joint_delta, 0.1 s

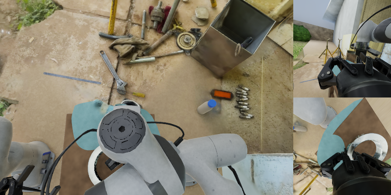R joints 9 -77 38 -139 40 66 -9, 5 -75 383, -8 -3 -100, -67 74 3, 24. L joints -93 -80 -51 -161 46 104 82, -48 104 544, 84 -54 12, -55 -82 14, 75. Camera -7 -73 1016, 28 -10 -95, -2 -100 10

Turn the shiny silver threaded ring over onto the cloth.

R513481487486511530479476 L485527487490474495520501
